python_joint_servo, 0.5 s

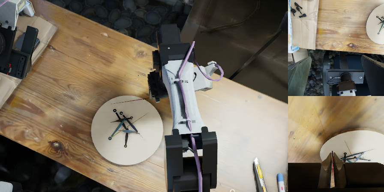R joints 25 131 113 -70 -1 84, 393 -6 68, 3 2 -100, -85 -52 -4, 2. L joints 12 85 111 -88 5 10, 271 279 327, 48 2 -87, 2 -100 -1, 87. Camera 20 -113 1111, 33 12 -94, 35 -94 0
right.servo_j([0.431, 2.288, 1.967, -1.214, -0.010, 1.458])
right.gripper.move(0.002)
left.servo_j([0.211, 1.476, 1.936, -1.528, 0.083, 0.176])
left.gripper.move(0.087)

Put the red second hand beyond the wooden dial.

right.servo_j([0.371, 2.413, 2.128, -1.294, -0.012, 1.864])
right.gripper.move(0.001)
